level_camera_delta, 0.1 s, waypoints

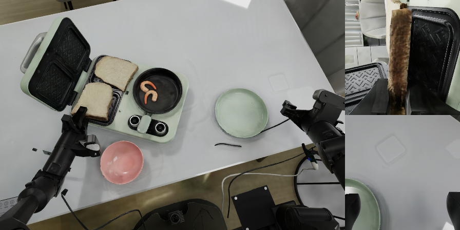R 378 626 226, 17 72 67, 93 10 -35, 83. L -267 655 226, 20 30 93, -7 95 -29, 13. Camera 762, 0 95 32, 100 0 0

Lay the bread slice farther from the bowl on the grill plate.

R500500500500499500501 L500500500500501500488
